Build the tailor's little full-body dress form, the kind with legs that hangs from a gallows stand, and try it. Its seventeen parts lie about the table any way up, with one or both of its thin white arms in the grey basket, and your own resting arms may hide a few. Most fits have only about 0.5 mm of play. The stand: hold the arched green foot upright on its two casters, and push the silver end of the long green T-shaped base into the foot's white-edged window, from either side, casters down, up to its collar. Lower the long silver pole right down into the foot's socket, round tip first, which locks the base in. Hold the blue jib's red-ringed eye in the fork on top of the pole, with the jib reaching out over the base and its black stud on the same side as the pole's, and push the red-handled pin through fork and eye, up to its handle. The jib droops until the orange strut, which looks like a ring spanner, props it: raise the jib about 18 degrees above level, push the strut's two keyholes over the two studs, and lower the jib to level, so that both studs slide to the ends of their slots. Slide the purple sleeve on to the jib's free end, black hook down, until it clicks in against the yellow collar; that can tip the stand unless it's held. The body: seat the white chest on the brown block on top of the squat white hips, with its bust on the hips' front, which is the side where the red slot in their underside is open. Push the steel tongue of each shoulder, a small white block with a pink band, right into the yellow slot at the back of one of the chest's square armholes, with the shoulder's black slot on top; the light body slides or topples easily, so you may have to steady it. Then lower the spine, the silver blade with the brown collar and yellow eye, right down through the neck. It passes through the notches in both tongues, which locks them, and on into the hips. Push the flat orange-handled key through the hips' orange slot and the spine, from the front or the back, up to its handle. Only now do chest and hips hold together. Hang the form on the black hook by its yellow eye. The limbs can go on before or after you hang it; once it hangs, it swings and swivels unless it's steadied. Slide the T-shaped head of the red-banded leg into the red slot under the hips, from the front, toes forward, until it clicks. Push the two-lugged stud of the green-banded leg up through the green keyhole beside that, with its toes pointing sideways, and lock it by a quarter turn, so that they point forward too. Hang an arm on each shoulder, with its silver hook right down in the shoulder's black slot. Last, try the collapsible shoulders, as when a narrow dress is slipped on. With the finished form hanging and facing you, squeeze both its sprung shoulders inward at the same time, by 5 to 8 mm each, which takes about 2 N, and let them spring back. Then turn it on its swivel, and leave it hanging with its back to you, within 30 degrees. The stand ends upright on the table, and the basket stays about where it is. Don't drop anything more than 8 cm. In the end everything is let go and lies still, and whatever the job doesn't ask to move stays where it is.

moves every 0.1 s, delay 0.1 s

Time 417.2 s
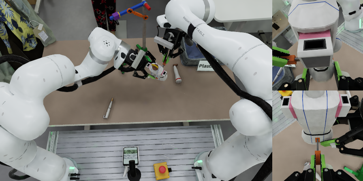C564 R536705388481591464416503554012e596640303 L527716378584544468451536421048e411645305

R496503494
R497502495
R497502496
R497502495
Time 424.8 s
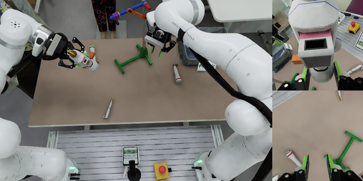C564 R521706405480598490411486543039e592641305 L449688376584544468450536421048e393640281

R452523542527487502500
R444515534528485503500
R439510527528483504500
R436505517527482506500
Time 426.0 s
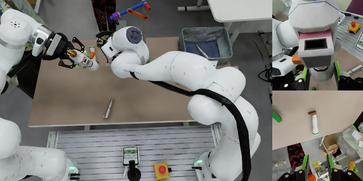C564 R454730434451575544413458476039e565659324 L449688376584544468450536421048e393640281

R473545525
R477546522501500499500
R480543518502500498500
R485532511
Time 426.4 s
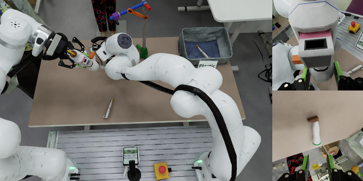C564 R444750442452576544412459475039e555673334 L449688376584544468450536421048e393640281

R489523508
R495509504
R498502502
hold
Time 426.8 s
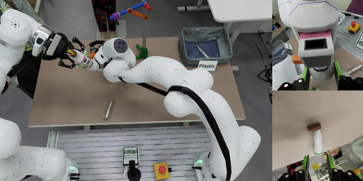C564 R442756444452575545412459475039e552680336 L449688376584544468450536421048e393640281

hold
hold
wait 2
R495508504500500499500
R490517507499500498500
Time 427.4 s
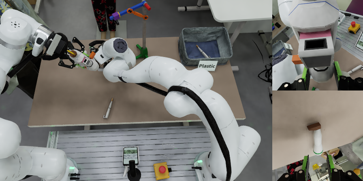C564 R441756444453576545412460475039e551681337 L449688376584544468450536421048e393640281

R486522510
R486520512
R488517512
R489516511
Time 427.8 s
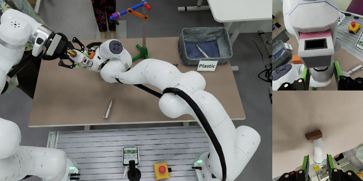C564 R436766448454577545411461475039e547692340 L449688376584544468450536421048e393640281

R491513508
R493510507
R497503504
hold
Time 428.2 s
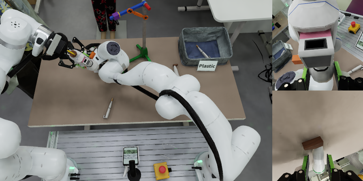C564 R433770451454577545411461475039e545701342 L449688376584544468450536421048e393640281

R501499500499499500461
R500500499499499500461
R500500500499500500464
R500500500500500500474
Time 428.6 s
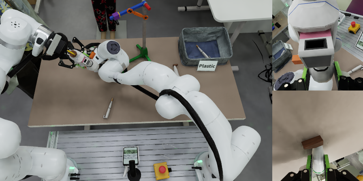C564 R433770451454577544411461475022e546701342 L449688376584544468450536421048e393640281

R500500499500500500478
R500500500500500500478
R500500500500500500478
hold
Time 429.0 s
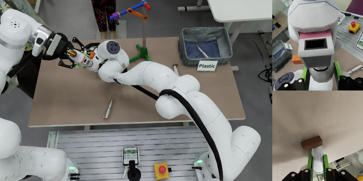C564 R433770450454577544411461475022e546699342 L449688376584544468450536421048e393640281

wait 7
R501484499
R501469499
R511460488
R521464478
R531471467
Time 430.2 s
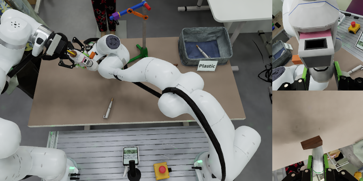C564 R437755447454577544411461475022e550687338 L449688376584544468450536421048e393640281

R535473463
R540477461498502501490
R544479461497504502490
R547482467494509505490
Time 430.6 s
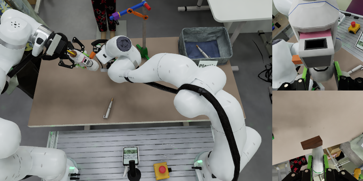C564 R453744432455578543411460479022e562664329 L449688376584544468450536421048e393640281

R548484473490515508490
R547486483485522512490
R545485488482527514490
R543487489480528515490
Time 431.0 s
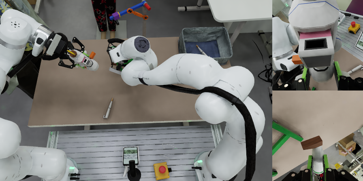C564 R471739425455579541416447512022e574651319 L449688376584544468450536421048e393640281

R540487487479529516490
R538488485478529517490
R537488482478529517490
R534489480478529518490
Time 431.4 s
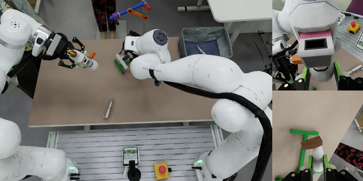C564 R489734421454582535447443563022e584644310 L449688376584544468450536421048e393640281

R532490478478529518490
R528490476478527518490
R527489475477527518490
R524489473476527519490
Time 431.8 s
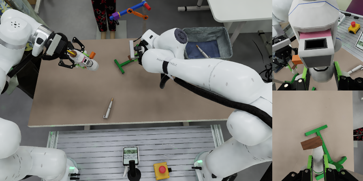C564 R504729410445579527502469595022e593640297 L449688376584544468450536421048e393640281

R522489473476527519490
R518488472476525520490
R517487472476524521490
R515486472475524522490
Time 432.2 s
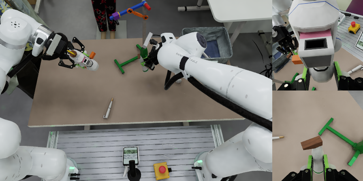C564 R512724399433571522543513589022e602639285 L449688376584544468450536421048e393640281

R513486472475524521490
R510484472474522522490
R509482472474521523490
R509480474474519524490
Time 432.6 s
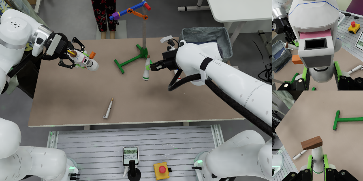C564 R517717387420556521557561555022e610640272 L449688376584544468450536421048e393640281

R507479475474518525490
R506478476474517526490
R507477477474516526490
R504486486485508515490
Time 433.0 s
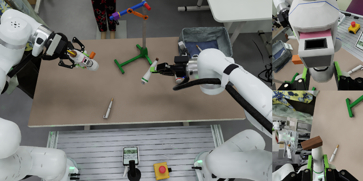C564 R520708378410536524540590514022e618644262 L449688376584544468450536421048e393640281

R501496496497501504490
R498502504
R499501503
hold
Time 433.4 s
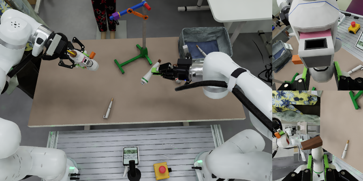C564 R520706376408531524534594505022e621646259 L449688376584544468450536421048e393640281

hold
R504488492489506513490
R507477484476511525490
R512471479474510530490
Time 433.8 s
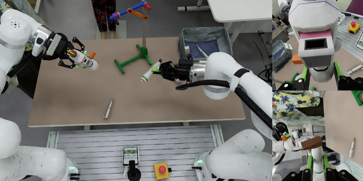C564 R522701373406519528515598484022e625648255 L449688376584544468450536421048e393640281

R512472482475509530490
R512473488476507530490
R511476489477505529490
R505482500482502524490
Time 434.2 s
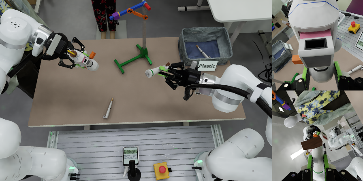C564 R527688368407490536471581448022e634655248 L449688376584544468450536421048e393640281

R499490508486501519490
R485505524490500512490e492470547
R475514534495500506490e479461563
R466529543497500501490
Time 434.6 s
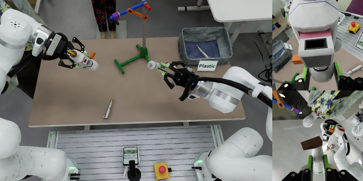C564 R523689375411478539457564437022e631651260 L449688376584544468450536421048e393640281

R464537545
R469539538
R472537533500501501490
R480515516
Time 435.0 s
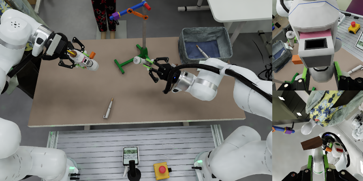C564 R508706390411479540457563436022e614639285 L449688376584544468450536421048e393640281

R484496503
R494488497 L516493501501498494490
R500498500 L532486503502496489490
R500503501 L545483503501494485490
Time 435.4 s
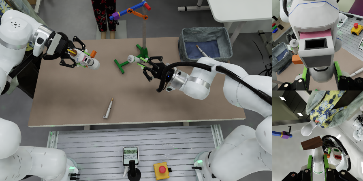C564 R504704391411479540456564436022e610639290 L453686377587540469454540421048e393640281

L547481502501493484490
L547477504499490482490
L548477504498488482490
L545479504495486482490
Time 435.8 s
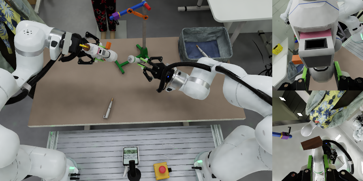C564 R504704391411479540456563436022e609639290 L473677379597517480475549417048e393640277

L540483504493484482490
L531490505491482483490
L526497505489482484490
L518508504486481487490
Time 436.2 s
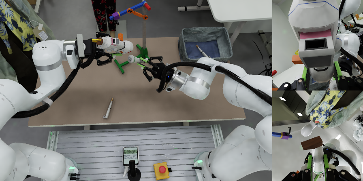C564 R504704391411479540456563436022e609639290 L490670382599487507512539409048e393640269

L512517504484481489490
L504526501484481492490
L500531499484483494490
L497529498487487497490
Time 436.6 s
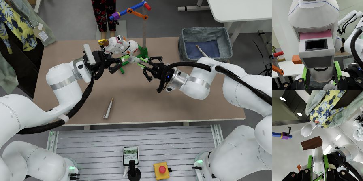C564 R504704391411479540456563436022e609639290 L493680384590479537540513409048e391642263

L496522497491491498490
L497511498496495499490
L499504498e504501494
Le504501495
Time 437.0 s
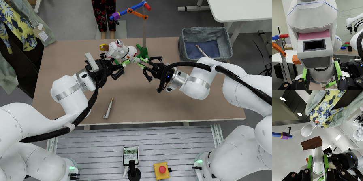C564 R504704391411479540456563436022e609639290 L492686383586480546548505412048e391642260

hold
hold
L500501498
hold
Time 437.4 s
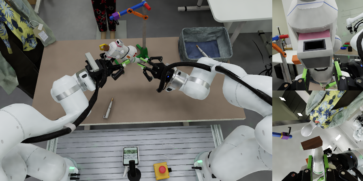C564 R504704391411479540456563436022e609639290 L492686383586480546548505412048e392642259

hold
hold
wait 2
R501499500498501497490
R503498500497502495490
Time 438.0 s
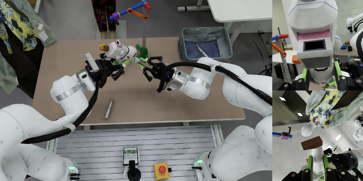C564 R504705391411480541457563436022e610639289 L492686383586480546548505412048e392642259

R501495499498502497490
R500495498
R497500498
R497497498
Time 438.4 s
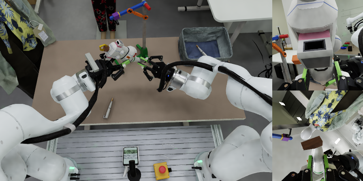C564 R504703391411483542457563435022e612639287 L492686383586480546548505412048e392642259

R497496497
R498496497
R498496497
R498495498
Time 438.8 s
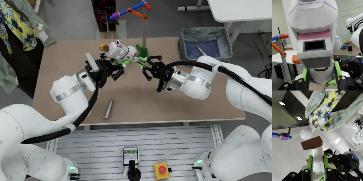C564 R503702390411483542457563435022e612639286 L492685383586480546548505412048e392642259

R497495498
R497494498
R498495498
R498495498
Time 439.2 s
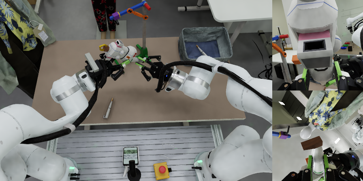C564 R502701389411483542458563435022e613639286 L492686383586480546548505412048e392642259

R499496499
R500497500
R500498500
R500498500
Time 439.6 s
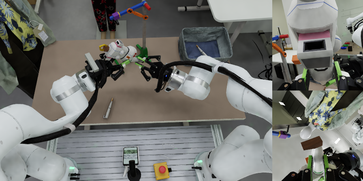C564 R502700389411484542457563435022e613639285 L492686383586480546548505412048e392642259

R500498500
R500498500
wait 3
R500499500496494497490
R500498500491488495490
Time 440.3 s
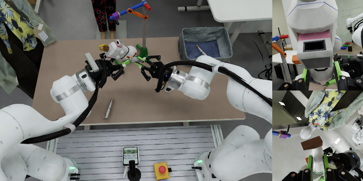C564 R502700389410485541459562433022e613639285 L492686383586480546548505412048e392642259

R500497501488483492490
R500498501486481492490
R500499501484478490490 L500502500
R500499501483477490490 L500502500
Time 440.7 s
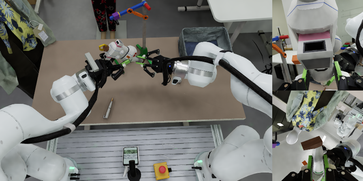C564 R502700389401504516488550414022e612639289 L492685383586480546548505412048e392642259

R500498501482476489490
R499498501481475489490
R499499501481474489490
R499499501480474489490
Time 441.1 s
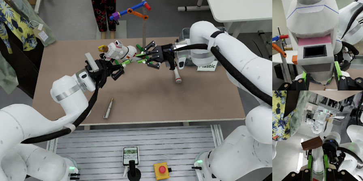C564 R502699390405520478527525407022e601641301 L492685383586480546548505412048e392642259

R499499500481475489490
R499498501482476490490
R499498500483478491490
R499498500484479491490
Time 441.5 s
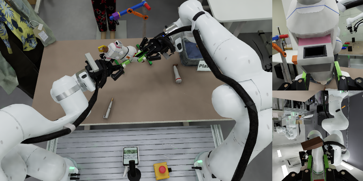C564 R502700391419524446555498417022e587647319 L492686383586480546548505412048e392642259

R499497500486483492490
R499497500488485493490
R500497500493492497490
R500497500497497500490
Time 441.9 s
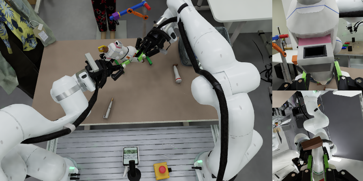C564 R501700391439522424573478435022e577659334 L492686383586480546548505412048e392642259

R500497499
R500497499
R500498498
R500498498
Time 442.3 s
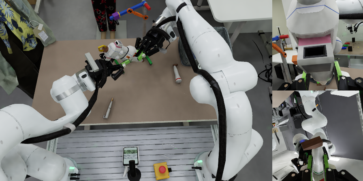C564 R501700391438522424572478435022e577660335 L492685383586480546548505412048e392642259

R500498499
R500498499
R500499499
R500500499
R500500499499501500514
R500500500499500500513
R500500500500500500513
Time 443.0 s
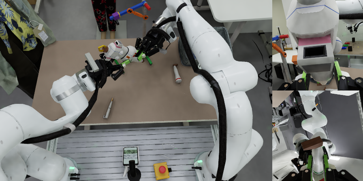C564 R501699391438520424572478435028e577660335 L492687383587481546548505412048e392642259

R501505502500500499506 L500496500
R502508502 L499493500
R502505501 L498497500
hold
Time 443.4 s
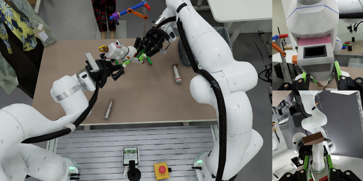C564 R501700391438520424572477435035e577660335 L492686383587480546548505412048e392642259

hold
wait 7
R511496513
R523493526
R529507533512502506500
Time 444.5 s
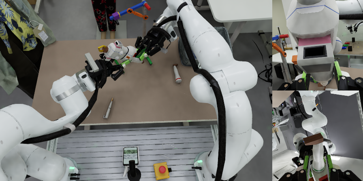C564 R506699396438521425572477434035e577661337 L492686383586480546548505412048e392642259

R524525530523503511500
R518542518532501511500
R519547512536498511500
R524549507538495509500
